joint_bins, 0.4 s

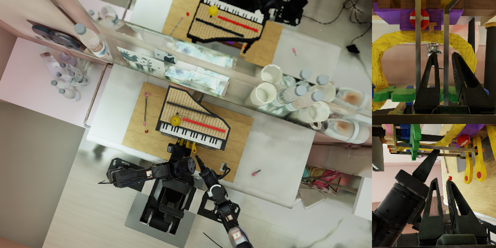R joints 45 82 -41 -29 4 82, 260 -43 213, 62 75 -22, -3 -25 -97, 8. L joints -58 111 -105 51 47 132, 321 57 196, 78 6 -62, -9 100 -1, 16. Camera 329 46 1296, 6 2 -100, 36 -93 0

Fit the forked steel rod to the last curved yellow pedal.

128 128 128 128 128 128 19 123 129 120 140 131 121 41
